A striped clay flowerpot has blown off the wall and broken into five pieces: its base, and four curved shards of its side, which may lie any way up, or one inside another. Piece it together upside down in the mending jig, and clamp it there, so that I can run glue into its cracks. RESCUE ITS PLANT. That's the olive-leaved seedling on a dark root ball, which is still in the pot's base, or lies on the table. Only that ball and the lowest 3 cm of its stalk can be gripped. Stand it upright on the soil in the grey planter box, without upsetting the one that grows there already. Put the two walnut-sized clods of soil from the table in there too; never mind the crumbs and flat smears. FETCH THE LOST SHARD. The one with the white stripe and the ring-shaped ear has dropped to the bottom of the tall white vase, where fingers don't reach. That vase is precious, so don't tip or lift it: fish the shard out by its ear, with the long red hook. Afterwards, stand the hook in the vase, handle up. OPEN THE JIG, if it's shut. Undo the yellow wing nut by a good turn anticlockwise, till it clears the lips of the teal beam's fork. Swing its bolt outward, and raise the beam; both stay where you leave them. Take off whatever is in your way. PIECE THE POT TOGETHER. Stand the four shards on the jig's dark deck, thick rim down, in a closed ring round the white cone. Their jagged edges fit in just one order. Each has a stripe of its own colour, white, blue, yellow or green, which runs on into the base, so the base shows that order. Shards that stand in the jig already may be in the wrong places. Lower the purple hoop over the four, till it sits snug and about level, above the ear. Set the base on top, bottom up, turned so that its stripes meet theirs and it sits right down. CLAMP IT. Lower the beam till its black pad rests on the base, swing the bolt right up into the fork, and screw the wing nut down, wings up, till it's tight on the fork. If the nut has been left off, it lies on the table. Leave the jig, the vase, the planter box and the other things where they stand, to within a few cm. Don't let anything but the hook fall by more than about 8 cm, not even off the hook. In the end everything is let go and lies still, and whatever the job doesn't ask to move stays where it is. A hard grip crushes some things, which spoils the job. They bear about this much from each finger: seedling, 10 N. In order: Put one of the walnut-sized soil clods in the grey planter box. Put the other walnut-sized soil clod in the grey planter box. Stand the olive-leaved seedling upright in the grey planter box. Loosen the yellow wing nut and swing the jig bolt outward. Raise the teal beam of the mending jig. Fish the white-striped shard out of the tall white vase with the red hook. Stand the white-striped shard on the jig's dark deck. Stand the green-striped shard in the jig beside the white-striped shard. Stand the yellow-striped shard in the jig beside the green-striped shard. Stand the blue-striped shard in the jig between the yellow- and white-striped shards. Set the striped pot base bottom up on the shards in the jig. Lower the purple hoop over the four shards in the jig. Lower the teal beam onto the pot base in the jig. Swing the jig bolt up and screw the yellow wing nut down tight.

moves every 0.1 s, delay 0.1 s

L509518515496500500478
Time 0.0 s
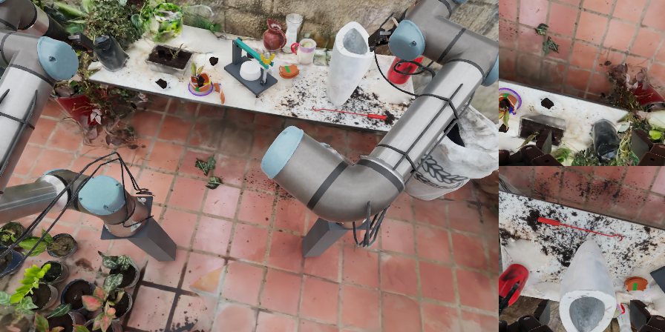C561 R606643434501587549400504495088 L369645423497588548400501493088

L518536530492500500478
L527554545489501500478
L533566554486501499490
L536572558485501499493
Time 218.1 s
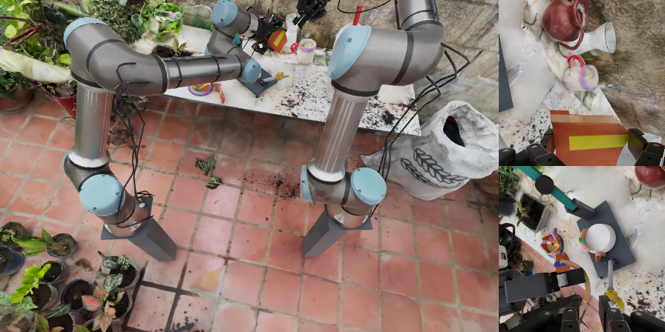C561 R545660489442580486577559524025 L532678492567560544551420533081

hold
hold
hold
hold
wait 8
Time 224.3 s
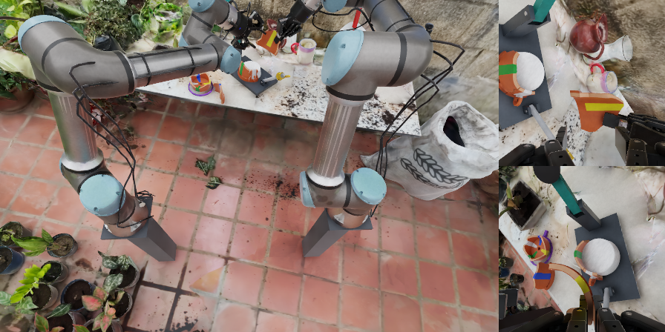C561 R527683495448585497572546552009 L508674483558572537563431536052

R446558568539457478492 L419557470482508534482
R445558569538456477492 L419558470482508534482
R453558558531462479492 L419559470481509534500
R461558547525468482492 L419558470481509533500
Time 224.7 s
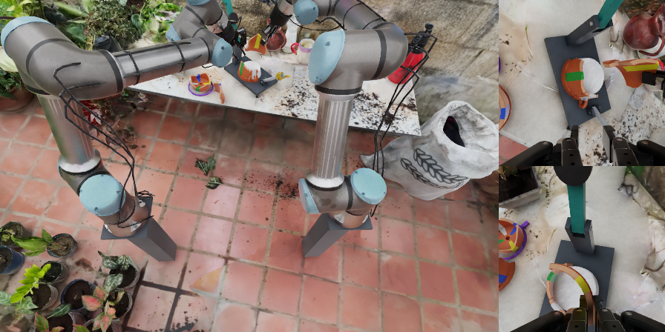C561 R514697511462592511553512584009 L489688476537590523581457540030

R473558529517478487492 L432547475484508528500
R483558515510487492492 L444538480486506523500
R490549506505493495492 L462526487491504515500
R495542500502497498492 L477515493494503509500
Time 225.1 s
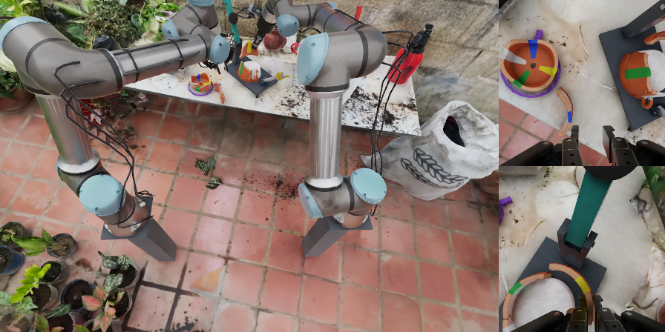C561 R506710520470593520534491594009 L473700470514599507591484538030

R498529499 L488508497497501505500
R499519498 L494504499
R500511499 L497502500
R500507499
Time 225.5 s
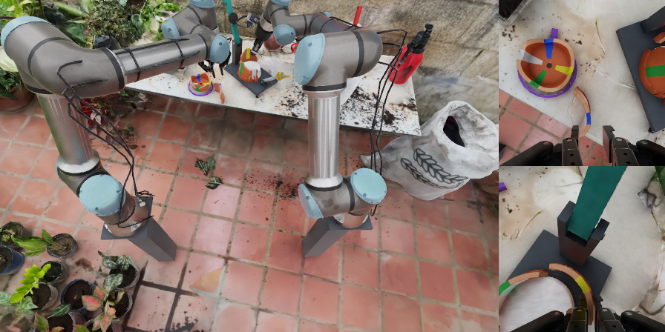C561 R506717520471593520532490594009 L468703468509600504592491537030

R500505499
R500504499
R500503499
R500502499
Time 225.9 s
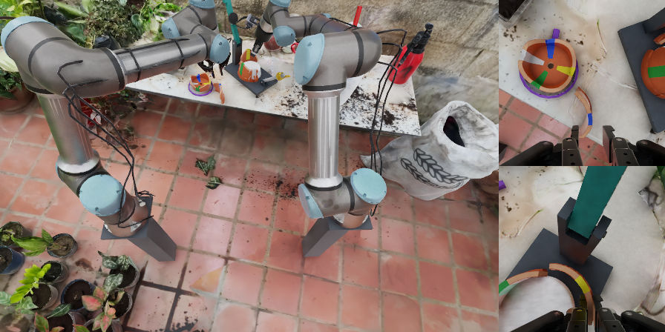C561 R506719520471593520532490594009 L468703468508600503592491538030

hold
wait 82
R501503499500503501492
R501507497499506502492
R502508497499507502492
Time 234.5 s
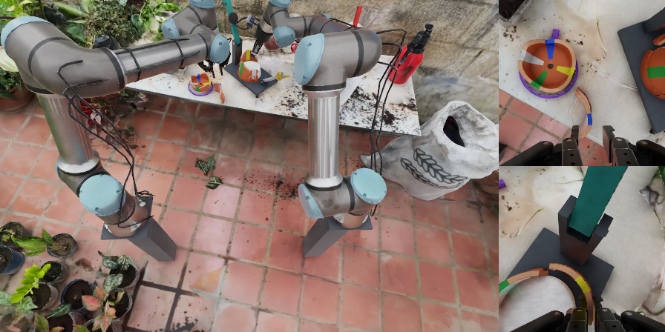C561 R506719520471593520533490594009 L468703468508600504592491538030

R502507497499507502492
R502505498499505502492
R501503499500503501492
R501501497
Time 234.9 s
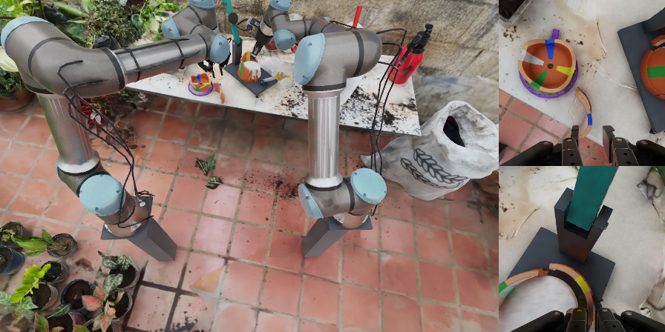C561 R506721519470593521538491592009 L468703468508600504592491538030

R502500494
R502500492
R503501490
R502501491
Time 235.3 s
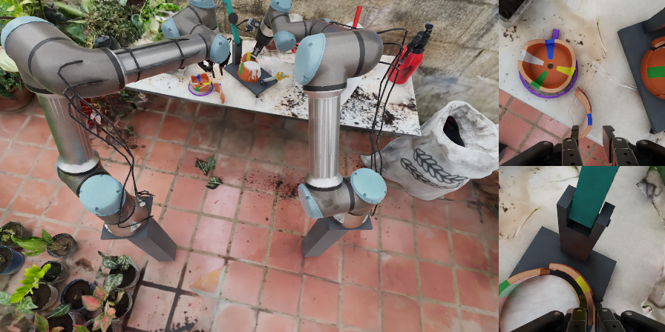C561 R506721518470593521538491592009 L468703468508600504592491538030

R502501492
R502501494
R501501496
R501501498500500500516
